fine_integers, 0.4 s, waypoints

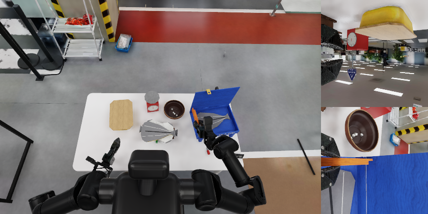R 482 -315 172, 78 13 -61, 16 -99 0, 16. L 355 218 145, 93 -37 0, 0 0 100, 20. Camera -88 -32 1374, 49 -2 -87, 0 -100 2
48189,-31534,17213,-27443,-2246,-13581,1592,35512,21762,14483,13644,9229,9207,1978

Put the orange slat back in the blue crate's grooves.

48314,-31324,16436,-27436,-2200,-13477,0,35511,21760,14485,13662,9218,9221,2060
